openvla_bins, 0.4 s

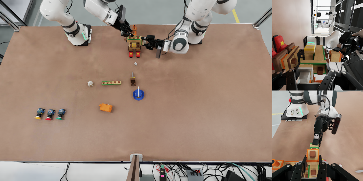R -30 -420 905, 73 24 64, -3 94 -33, 32. L 45 -391 972, -97 -23 11, -3 -32 -95, 63. Camera 928, -2 -33 -94

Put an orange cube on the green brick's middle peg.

128 129 131 128 128 128 1 128 128 128 128 128 128 66
